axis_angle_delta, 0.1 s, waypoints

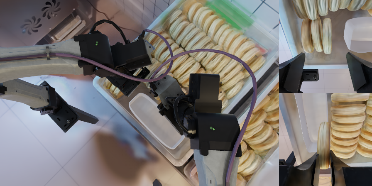R 263 -47 192, 2 37 -93, 100 -6 0, 18. L 238 166 147, 29 1 -96, -1 -100 -1, 82. Camera 149 -7 795, 15 15 -98, 70 -72 0

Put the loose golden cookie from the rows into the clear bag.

right position: -2.0 -1.8 -0.3; rotation: -0.74 0.60 0.29 2.4; gripper: 1.4
left position: 0.2 0.1 0.5; rotation: -0.41 -0.83 0.38 2.8; gripper: 8.2
